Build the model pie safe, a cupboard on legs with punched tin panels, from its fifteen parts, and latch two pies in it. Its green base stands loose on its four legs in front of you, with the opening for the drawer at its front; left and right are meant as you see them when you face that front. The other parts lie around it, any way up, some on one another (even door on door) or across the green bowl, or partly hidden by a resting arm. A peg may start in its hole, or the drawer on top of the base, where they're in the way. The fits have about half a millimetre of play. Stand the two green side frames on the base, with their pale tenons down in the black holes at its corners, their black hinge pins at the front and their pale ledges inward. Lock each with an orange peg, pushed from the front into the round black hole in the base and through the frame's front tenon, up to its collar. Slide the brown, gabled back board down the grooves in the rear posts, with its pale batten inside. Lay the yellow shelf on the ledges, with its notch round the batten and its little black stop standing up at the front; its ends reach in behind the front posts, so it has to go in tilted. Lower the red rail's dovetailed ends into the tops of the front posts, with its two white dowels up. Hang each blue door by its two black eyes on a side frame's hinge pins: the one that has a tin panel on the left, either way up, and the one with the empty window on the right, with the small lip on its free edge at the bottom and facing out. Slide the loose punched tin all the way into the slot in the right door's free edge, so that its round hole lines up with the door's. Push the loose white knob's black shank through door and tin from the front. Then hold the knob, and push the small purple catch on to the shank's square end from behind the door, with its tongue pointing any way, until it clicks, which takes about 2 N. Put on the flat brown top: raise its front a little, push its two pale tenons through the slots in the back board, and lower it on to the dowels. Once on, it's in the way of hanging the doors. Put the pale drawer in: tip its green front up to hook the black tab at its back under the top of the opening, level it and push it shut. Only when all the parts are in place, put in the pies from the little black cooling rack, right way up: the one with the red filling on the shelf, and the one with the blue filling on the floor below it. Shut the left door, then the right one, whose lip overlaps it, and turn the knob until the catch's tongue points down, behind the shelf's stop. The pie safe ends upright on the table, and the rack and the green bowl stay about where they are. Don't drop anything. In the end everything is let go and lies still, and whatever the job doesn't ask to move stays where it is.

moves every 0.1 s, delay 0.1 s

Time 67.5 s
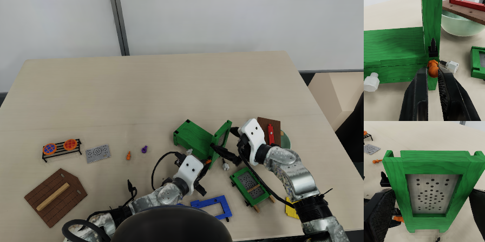C551 R528632345427532560564500577072e571618273 L523650337565519574575503433011e455631279

hold
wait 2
R500501499500500500514 L500500500500500500516
R500501499500500500511 L500500500500500500516
R500501499500500500509 L500500500500500500512
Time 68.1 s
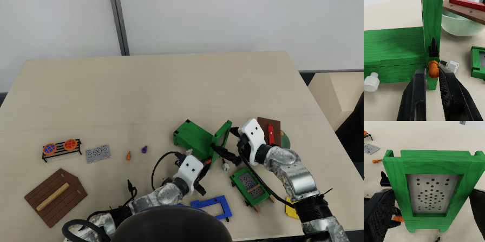C551 R528633345428534560564501577077e571618273 L523650338565520574575503434018e455631279

R498491502503499501500
R498491502503499501500
R499493502
R500496501
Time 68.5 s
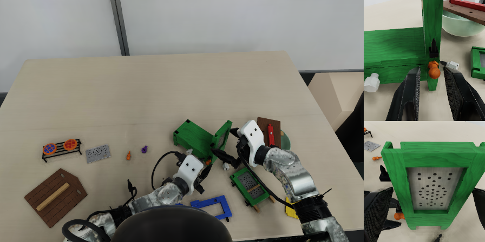C551 R528634345428534560564501577081e571618272 L523650338565519574575503434024e455631279

R505497497 L496499494
R509499493 L493497489
R513500488500501500500 L488496482499501499509
R514500485 L483498480499501499509
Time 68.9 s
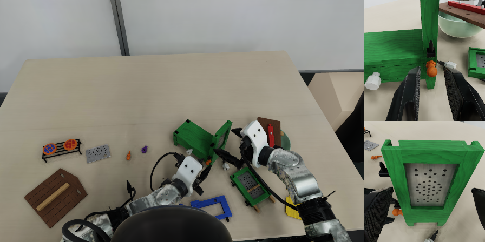C551 R531633344428534561565499576081e572617271 L522648335565519573574502433026e452631278

R518502481496503497500 L476494479496502493514
R521505478492506495500 L471490478494504488510
R515504484493505496500 L479489486495504489505
R514509482492506495500 L480486489496504488510
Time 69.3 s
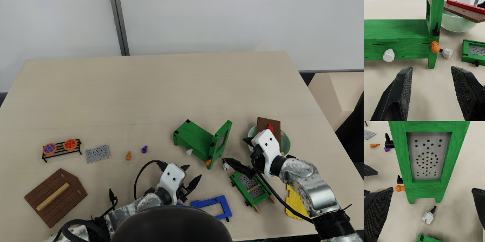C551 R538635337433541562568500573081e577615264 L512648329568518571573494432041e442630272

R520515479490508493500 L474486490494504486509
R519515480490507493500 L472489492494503488505
R518515481490507494500 L473485493495504486500
R520519479489509493500 L470485493494504485500
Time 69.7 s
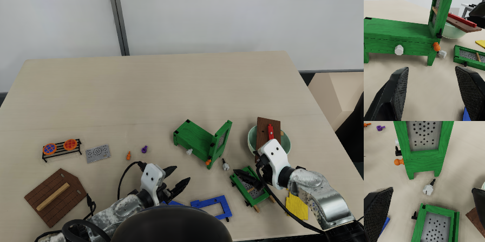C551 R545639331442553562574501567081e580611258 L504644325573512567568480429049e435627266

R518518481490508494500 L472488495495503488500
R515517483491508494500 L474487496495503488500
R516518485491508493500 L474488496494503488500
R516520484490508493500 L472490497494502489500e490493485
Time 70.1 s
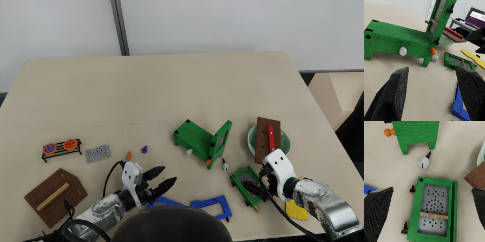C551 R551646325453564561580501560081e581608254 L495639323578505562560465428049e430624262

R511514489493505495500 L481493499496501493500e494497489
R508514492494504496500 L484496500497501495500
R507515494495504497500 L485497500497501496500
R507517493494504497500 L484499500497500496500
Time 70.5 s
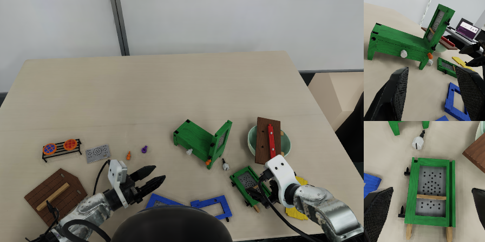C551 R554650322461571559583500555081e582607253 L489636322580499560554456428049e427622258

R506515494495503497500 L487499500497500496500
R506514495495503497500 L488500500497500497500
R506513495496503498500 L488500499497500497500
R507513495496504497500 L488501499497500498500
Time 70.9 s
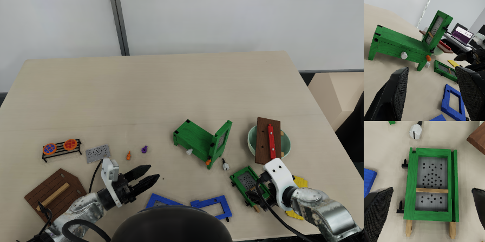C551 R555653321464574557585500553081e582608253 L486635322581496559550452428049e426621257

R507513495496503497500 L489501500497500498500
R506512494496502498500 L491502500
R505508496497502498500 L493503500
R504506497 L494503500
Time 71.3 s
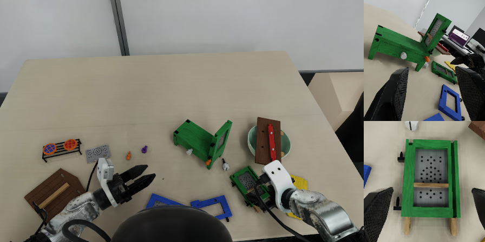C551 R556656320467576556586499551081e581609253 L484634322581495558548449429049e426620257

R503506496 L495504500
R502504496 L495503500
R502504497 L496502500
R502503497 L498501500
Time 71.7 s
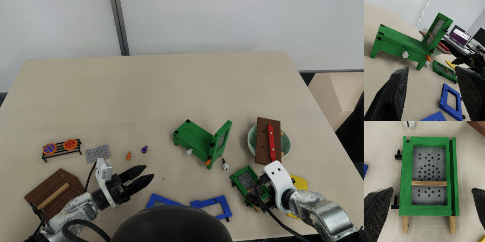C551 R557657320469577556587499550081e581609253 L483634322581496559548448429049e426620256

R501502498
R501502499
hold
hold
